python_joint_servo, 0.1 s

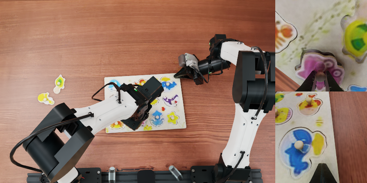R joints -3 132 81 -50 -56 -98, 373 -133 21, -6 83 -55, 100 2 -8, 0. L joints -48 103 58 -43 1 -100, 206 26 30, 1 -4 -100, 80 -60 3, 10. Camera 12 19 880, 33 0 -94, -2 -100 -1
right.servo_j([-0.053, 2.311, 1.418, -0.878, -0.971, -1.710])
right.gripper.move(0.000)
left.servo_j([-0.829, 1.798, 1.016, -0.756, 0.022, -1.742])
left.gripper.move(0.010)

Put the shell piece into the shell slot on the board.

right.servo_j([-0.049, 2.330, 1.392, -0.865, -0.873, -1.698])
left.servo_j([-0.828, 1.821, 1.018, -0.757, 0.021, -1.740])
left.gripper.move(0.000)
